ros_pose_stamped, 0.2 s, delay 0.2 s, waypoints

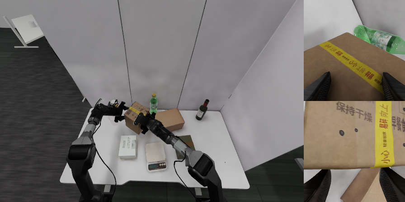R 428 76 217, 60 33 -73, 78 -45 44, 59. L 492 206 216, 45 -59 -67, 60 -36 71, 61. Camera -42 19 956, 66 2 -75, 4 -100 1
right_pose: {position: {x: 0.4278, y: 0.0759, z: 0.2171}, orientation: {x: 0.769, y: 0.522, z: 0.367, w: 0.034}}
right_gripper: {position: 0.0592}
left_pose: {position: {x: 0.4915, y: 0.2059, z: 0.2164}, orientation: {x: 0.820, y: 0.405, z: 0.077, w: 0.398}}
left_gripper: {position: 0.0607}

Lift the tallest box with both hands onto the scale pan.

right_pose: {position: {x: 0.3579, y: 0.0730, z: 0.2371}, orientation: {x: 0.769, y: 0.499, z: 0.399, w: 0.012}}
right_gripper: {position: 0.0603}
left_pose: {position: {x: 0.4137, y: 0.1526, z: 0.2264}, orientation: {x: 0.836, y: 0.366, z: 0.030, w: 0.409}}
left_gripper: {position: 0.0598}
